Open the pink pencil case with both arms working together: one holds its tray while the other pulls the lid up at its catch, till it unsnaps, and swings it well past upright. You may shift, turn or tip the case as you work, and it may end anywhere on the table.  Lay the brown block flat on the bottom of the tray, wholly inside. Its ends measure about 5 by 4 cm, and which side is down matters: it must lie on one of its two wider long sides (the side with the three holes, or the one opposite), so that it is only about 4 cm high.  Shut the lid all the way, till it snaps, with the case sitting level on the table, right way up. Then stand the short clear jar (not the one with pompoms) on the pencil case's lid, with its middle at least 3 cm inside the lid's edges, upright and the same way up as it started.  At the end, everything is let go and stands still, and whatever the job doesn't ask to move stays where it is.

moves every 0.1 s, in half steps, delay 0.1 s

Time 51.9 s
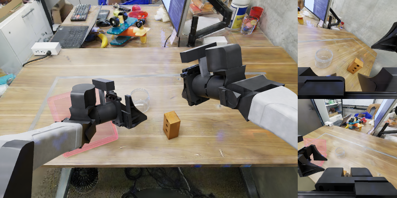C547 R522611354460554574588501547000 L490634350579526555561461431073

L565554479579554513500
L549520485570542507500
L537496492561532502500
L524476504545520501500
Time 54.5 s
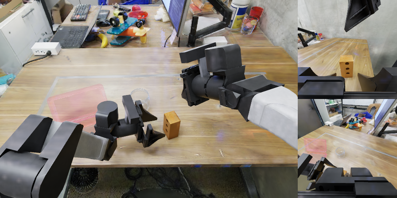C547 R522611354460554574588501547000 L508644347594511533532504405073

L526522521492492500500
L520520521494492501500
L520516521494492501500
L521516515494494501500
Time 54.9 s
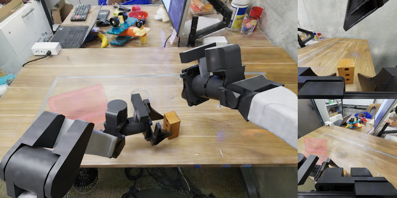C547 R522611354460554574588501547000 L513645350594512532532504405073

L512516511494494501500
L508520510492492500500
L508522510492492500500
L512520511492494500500
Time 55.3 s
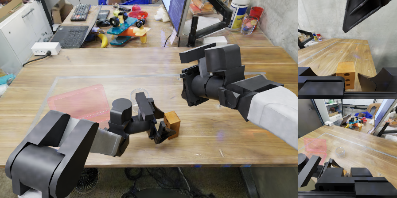C547 R522612354460554574588501547000 L516645351594511532532504405073

L516518512494494501500
L512516511494494501500
L504516509494494501500
L499518506492494500500
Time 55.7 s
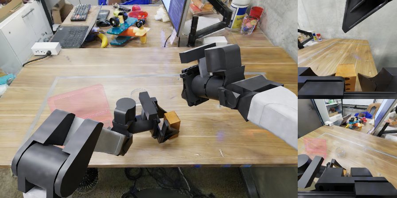C547 R522612354460554574588501547000 L519645352594511532532504405073

L495520505492494500500
L495520505492494500500
L495520505492494500500
L495516505494494501500
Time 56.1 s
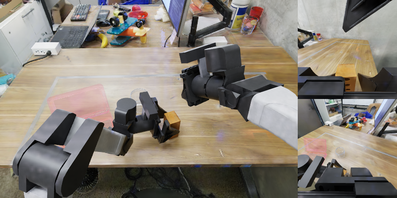C547 R522612354460554574588501547000 L519646352594512533533503406073

L497508505
L497502503
hold
hold
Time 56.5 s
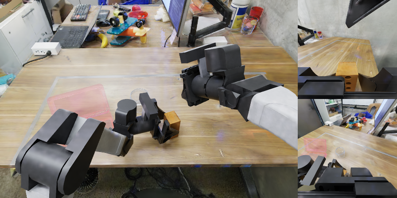C547 R522612354460554574588501547000 L519648352593513535535500406073

hold
L500500498500502500460
L500502498500502500460
L500502498500500500460
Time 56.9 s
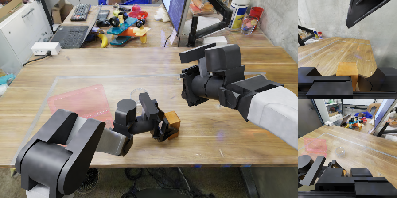C547 R522612354460554574588501547000 L519648352593512535535501406053

L500502498500500500460
L500500498500500500460
L498500500500500500460
hold
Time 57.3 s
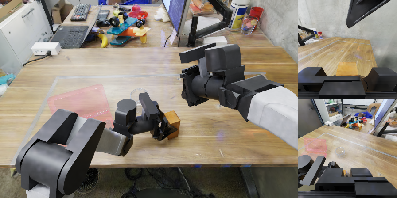C547 R522611354460554574588501547000 L519648352593512535535501406045

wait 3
L499472498498500501490
L497446497496498501490
L486400480478490499490
L476356463464480497490
L457352455448468496490
L442380449433462494490
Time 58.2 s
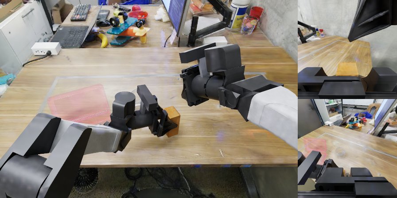C547 R522611354460554574588501547000 L517635350591515538540492409045

L431446455417456496490
L423498463404452498490
L417520468400446497490
L418514466405446494490
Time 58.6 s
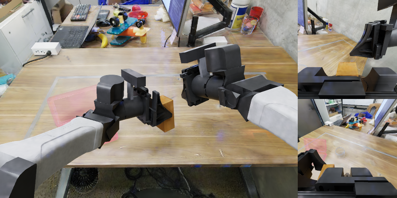C547 R522611354460554574588501547000 L508622344583526549555463425045

L422498465414444490490
L424486467421442487490
L425482470425440488490
L426482472425438486490
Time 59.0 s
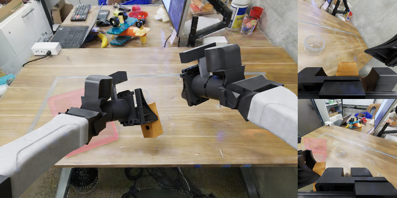C547 R522611354460554574588501547000 L497624341570546555569437465045

L426484474427436487490
L426486474429434487490
L426486476431434488490
L425484478433432488490
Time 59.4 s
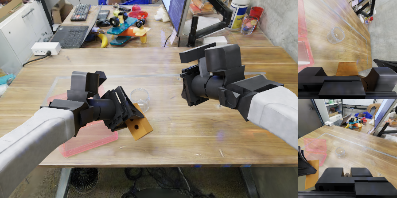C547 R522611354460554574588501547000 L487624339555562556569429510045

L422482481435430488490
L422486483434430490490
L419492487434428490490
L418502489432428490490
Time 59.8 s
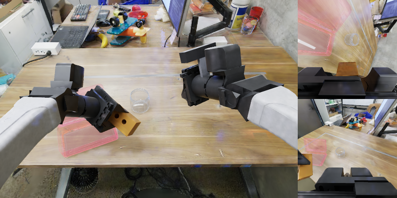C547 R522611354460554574588501547000 L475620340540575553555434551045

L417512486430426491490
L416514482430424491490
L416516482434424492490
L414516479435424495490
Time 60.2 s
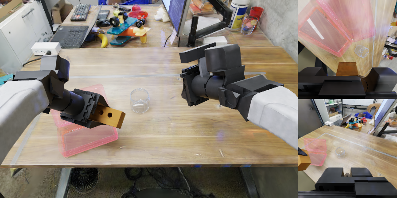C547 R522611354460554574588501547000 L463621342527587541527453584045

L413530485437424495490
L414542492437422497490
L421574504443428499490
L426596515448434502490
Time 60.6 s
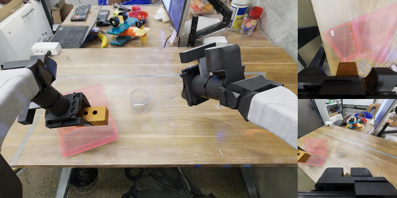C547 R522611354460554574588501547000 L449626344516596522492479597045

L445588514460450503490
L458566513472462504490
L473524508487476503490
L484494506497486503490
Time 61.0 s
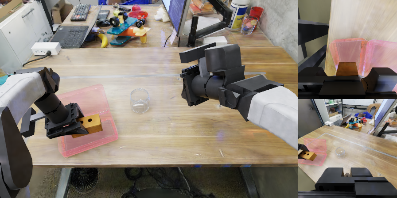C547 R522611354460554574588501547000 L442642347512599504469500595045

L489484504501492502490
L492486500
L494488499
L494488499
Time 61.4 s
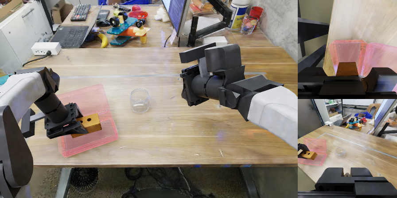C547 R522611354460554574588501547000 L441642348511599504466500594045

L494488499
L497488497
L499490498
L500492498
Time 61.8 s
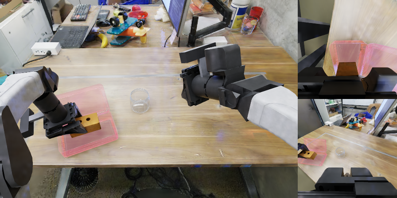C547 R522611354460554574588501547000 L440642348511599504465500594045

L500492498
L500492500
L500492502
L500492502
L500492502
L500494500
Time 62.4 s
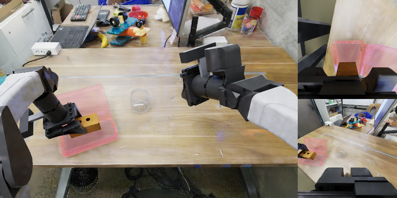C547 R522611354460554574588501547000 L440641347511599504465500594045

hold
hold
hold
hold
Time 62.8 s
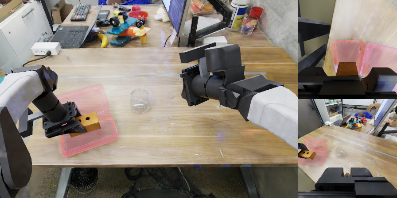C547 R522611354460554574588501547000 L440640347511599505465499594045

hold
L498526501
L495544503
L495548503
L496556501
L498556501
L500560502
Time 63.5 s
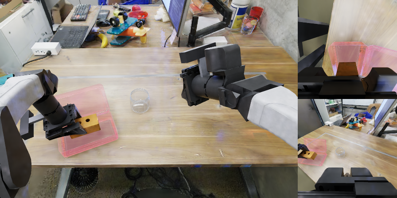C547 R522611354460554574588501547000 L439644348510599506464498593045

L500560500
L500554500
L500554498494500499490
L501556496492500498490
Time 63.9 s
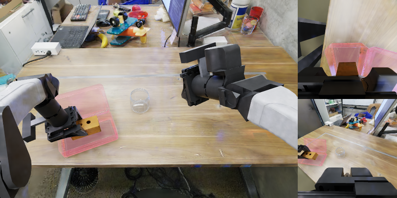C547 R522611354460554574588501547000 L439647348510599508464496593045

L501560494492500498490
L502562492490500498490
L502558492490500498490
L501550494490500498490
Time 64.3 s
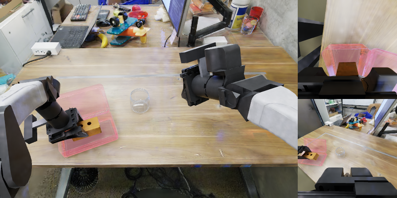C547 R522611354460554574588501547000 L439649349510599508464496593045

L502544492492500498490
L502542492492500498490
L502542490492500498490
L502540490490500498490
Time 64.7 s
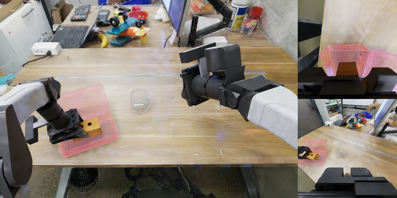C547 R522611354460554574588501547000 L439651349510599508464496593045

L502534490492500498490
L502524492494500499490
L501508496
hold
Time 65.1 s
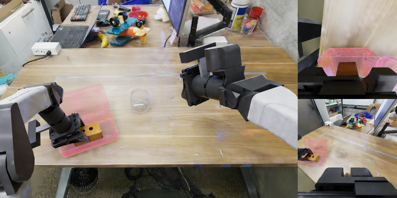C547 R522611354460554574588501547000 L439656347511599504464500593045

L499496504
L499496504
L500496502
L500496502
L500496502
L500496502
L500496502
L500496502
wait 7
L500500500500500500524
L500500500500500500524
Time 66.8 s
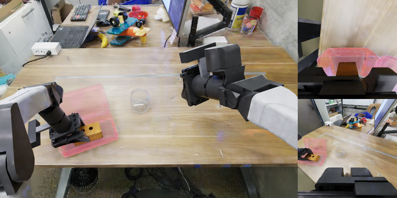C547 R522611354460554574588501547000 L439656348510599505464499593045

L500500500500500500524
L500500500500500500506
hold
hold
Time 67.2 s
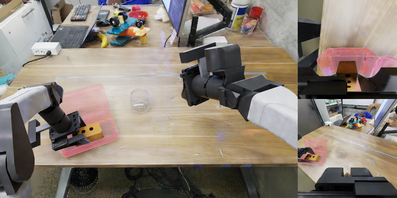C547 R522611354460554574588501547000 L439656348510599505464499593069

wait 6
R479516485503494503500 L500480500
R460532470507486506500 L500458500
R417564460512476509500 L500436498
R384582452513466513500 L501422494
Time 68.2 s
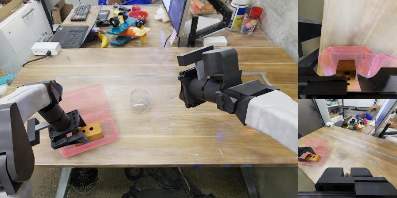C547 R519615353458552574587501549000 L439653349510599505464499593068

R361578454520460519500 L502390490500500500500
R351572460525458523500 L503358488504500501500
R352574465525458525500 L499344506511500507500
R353576463525458526500 L498346518514500510500
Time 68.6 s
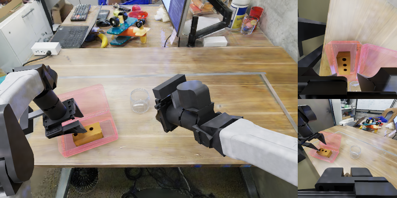C547 R499630344441545566575501566000 L438638352510599507464497593068

R366564466523462526500 L495398540511500515505
R380550469523464526500 L495454554506498520505
R386544469523464526500 L496514575503496523505
R387546465525464526500 L499548588502496525500
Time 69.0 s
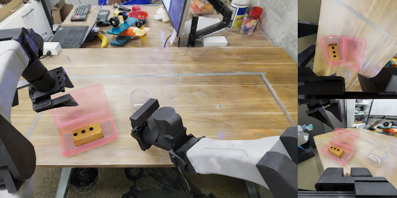C547 R478644339425535556561502579000 L435616362501597524464478591073

R403540475520468521500 L499556590508494525500
R419526487516472518500 L495546591519492525500
R448492502515482516500 L495538565516494518500
R468470507515488514500 L496538542512496511500
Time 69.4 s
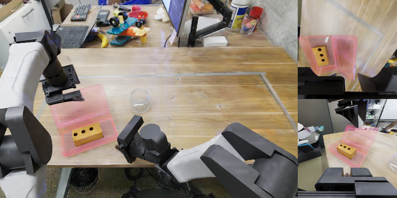C547 R465655335415527546548502588000 L435623375490596528466470589073

R483472502512492511500 L499538520505498505500
R492486498507494506500 L502530511
R497496495 L504510509
R499502496 L506500510
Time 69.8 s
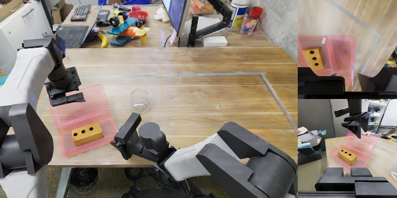C547 R462651336413519545546500589000 L434628377486595529466468588073

R499504496 L507500506
R501506496 L507502504
R501508496 L508502500
R502508499 L508500500
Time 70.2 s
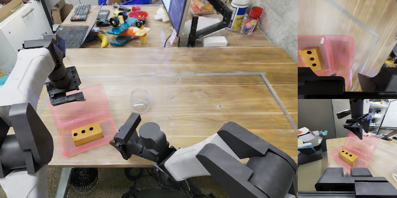C547 R461650335412518544544499590000 L434629379486594531466466588073

R502508499 L506498499
R502506499 L502492499
R502504499 L500492498
R502504499 L499492498
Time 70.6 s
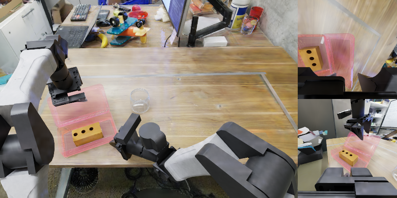C547 R461651335412518544544499590000 L435629379486594530466466588073

R502504499 L499492498
R500504498 L499492498
R502504499 L499492498
R502504499 L498494500
R502504499 L498498500
R502504499
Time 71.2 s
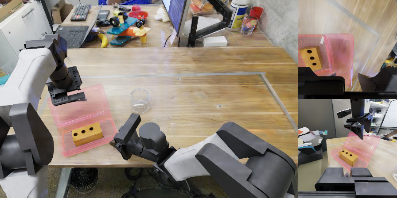C547 R461651335412518544544499590000 L435628378486594531466466588073

R502504499
R502504499
hold
hold
hold
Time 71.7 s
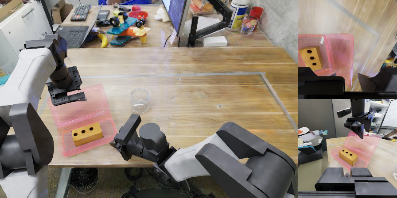C547 R461651335412519544544499590000 L435628378486594531466466588073

hold
R486510509 L500522508494500499500
R473520518 L496544516490502498500
R461522524 L495570521485504494500
R457508525 L495604521477506492500
R465490516 L504602493467506490500
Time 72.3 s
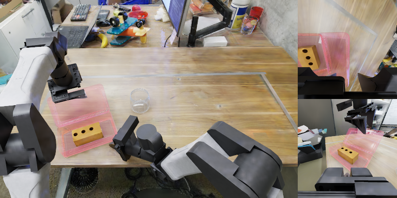C547 R459657337412521544545500590000 L435629382486593532466465587073

R473482508 L510580467464504487500
R483484504 L514534450470504489500
R486488505 L518498449480504491500
R488488505 L521490447483504492500
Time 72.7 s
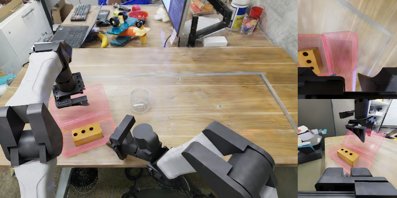C547 R457656338412520544544499590000 L435638379488597520466477591073

R489488504 L524482444486502490500
R489490504 L526472443490502491500
R493494502 L528464443492502492500
R495494503 L528466443491502494500
